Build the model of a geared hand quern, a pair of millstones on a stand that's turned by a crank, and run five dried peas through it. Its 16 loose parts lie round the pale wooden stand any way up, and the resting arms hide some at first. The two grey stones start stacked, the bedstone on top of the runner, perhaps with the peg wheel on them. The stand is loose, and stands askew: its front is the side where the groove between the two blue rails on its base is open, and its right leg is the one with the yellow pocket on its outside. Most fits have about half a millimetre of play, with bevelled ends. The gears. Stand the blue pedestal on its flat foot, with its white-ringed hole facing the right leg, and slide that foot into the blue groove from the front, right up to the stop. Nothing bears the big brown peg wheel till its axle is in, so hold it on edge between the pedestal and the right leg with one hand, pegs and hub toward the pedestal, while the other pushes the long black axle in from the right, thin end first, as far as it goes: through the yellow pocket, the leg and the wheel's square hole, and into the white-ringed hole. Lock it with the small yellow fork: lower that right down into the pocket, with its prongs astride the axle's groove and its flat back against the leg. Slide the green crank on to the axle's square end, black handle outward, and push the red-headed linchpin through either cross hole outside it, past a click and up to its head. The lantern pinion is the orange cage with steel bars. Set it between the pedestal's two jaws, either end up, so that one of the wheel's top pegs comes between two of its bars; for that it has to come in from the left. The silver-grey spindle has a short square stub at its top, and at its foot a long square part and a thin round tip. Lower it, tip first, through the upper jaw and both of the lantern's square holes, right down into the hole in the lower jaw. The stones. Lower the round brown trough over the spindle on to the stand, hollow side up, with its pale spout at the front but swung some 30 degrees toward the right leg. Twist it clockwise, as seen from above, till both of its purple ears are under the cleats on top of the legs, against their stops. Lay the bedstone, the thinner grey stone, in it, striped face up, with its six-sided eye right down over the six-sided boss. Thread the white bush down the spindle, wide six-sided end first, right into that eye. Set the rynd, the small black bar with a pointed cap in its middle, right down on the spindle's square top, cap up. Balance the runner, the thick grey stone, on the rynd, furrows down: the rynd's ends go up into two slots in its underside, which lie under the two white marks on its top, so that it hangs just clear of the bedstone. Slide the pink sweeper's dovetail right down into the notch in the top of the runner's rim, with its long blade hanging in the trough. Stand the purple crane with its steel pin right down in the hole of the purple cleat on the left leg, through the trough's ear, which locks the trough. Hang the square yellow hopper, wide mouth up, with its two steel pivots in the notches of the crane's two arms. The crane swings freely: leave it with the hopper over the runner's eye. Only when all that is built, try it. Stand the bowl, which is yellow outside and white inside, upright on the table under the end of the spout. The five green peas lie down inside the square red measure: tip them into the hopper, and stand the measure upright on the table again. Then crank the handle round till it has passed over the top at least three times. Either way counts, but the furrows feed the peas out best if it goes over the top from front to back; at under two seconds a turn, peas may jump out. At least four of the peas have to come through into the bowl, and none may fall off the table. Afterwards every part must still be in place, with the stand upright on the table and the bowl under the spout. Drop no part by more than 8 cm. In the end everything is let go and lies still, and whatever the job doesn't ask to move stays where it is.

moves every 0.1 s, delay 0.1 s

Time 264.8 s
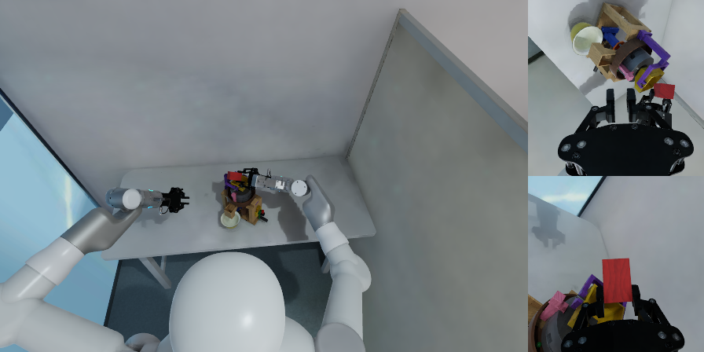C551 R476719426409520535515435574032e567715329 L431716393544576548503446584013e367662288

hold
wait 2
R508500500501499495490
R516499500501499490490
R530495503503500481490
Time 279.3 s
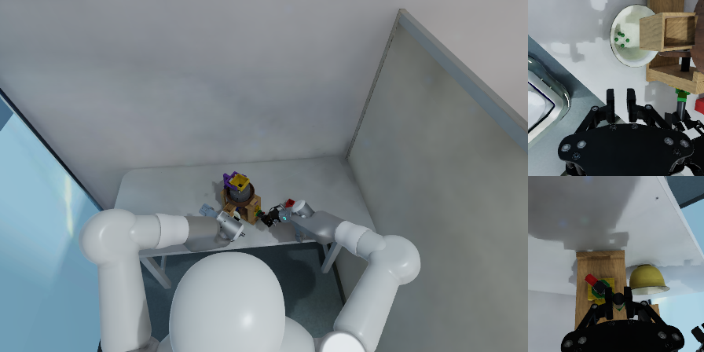C551 R504764406445576534448501415013e584682326 L469755386492589545552465578013e420648322

R514497519
R515502520
R514509519
R513515518
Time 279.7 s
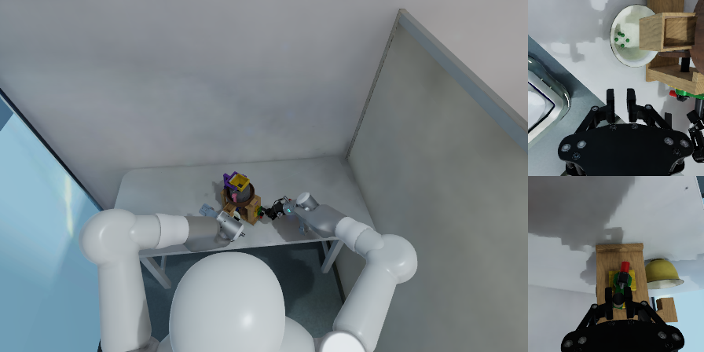C551 R507764412445576534448500415013e582683327 L469755386492589545552465578013e420648322

R511520513
R509523509
R505525503
R501525499
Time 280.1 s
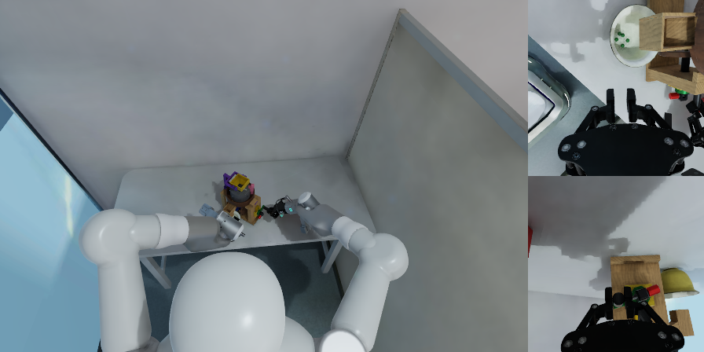C551 R509772416445576535447500415013e579687329 L469755386492589545552465578013e420648322

R497522494
R496518491
R497513492
R497509491
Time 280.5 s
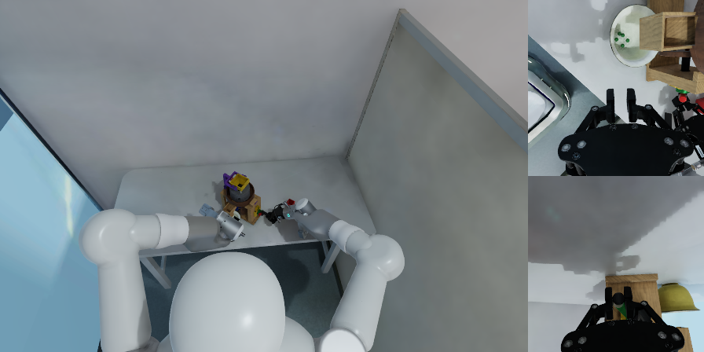C551 R507778413445576535447501415013e579690329 L469755386492589545552465578013e420648322

R497506492
R497505491
R498504493
R498504493
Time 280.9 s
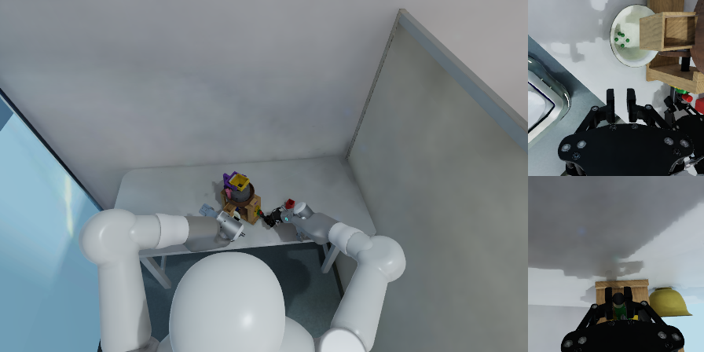C551 R505779410445576535447501415013e580690329 L469755386492589545552465578013e420648322

R499501494
R499499494
R501500496
R502500499
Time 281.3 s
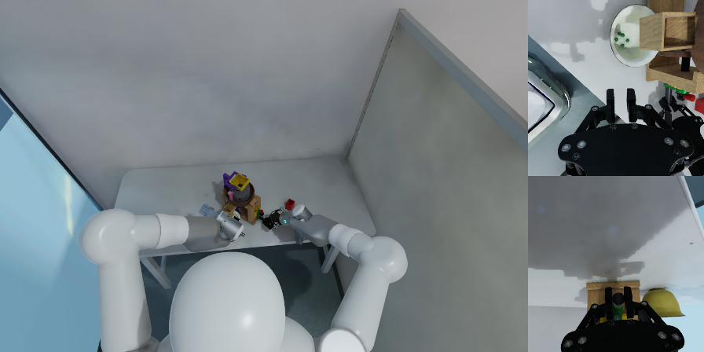C551 R504779407445576534448501415013e580690328 L469755386492589545552465578013e420648322

R503501500
R503501501
R504501501
R504501501
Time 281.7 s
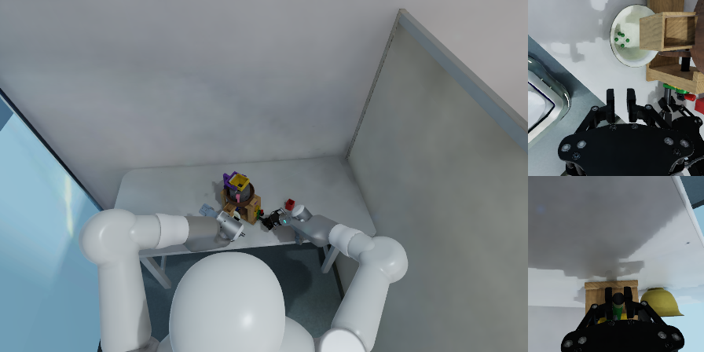C551 R504779407445576534447501415013e580690328 L469755386492589545552465578013e420648322

R503501501
R502501501
R502501501
hold
hold
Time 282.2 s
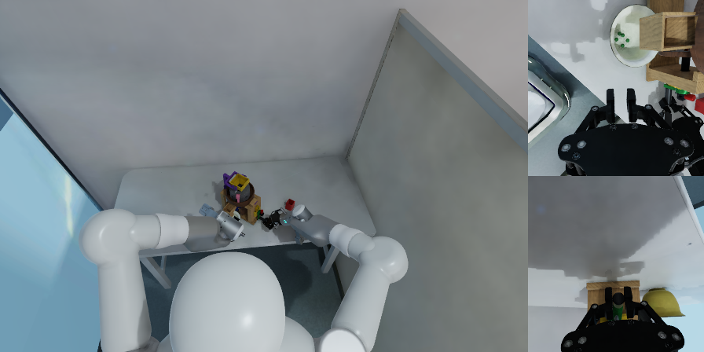C551 R504779408446576535447501415013e581690328 L469755386492589545552465578013e420648322

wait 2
R500500499500500500514
R500500499500500500513
R500500500500500500511
hold
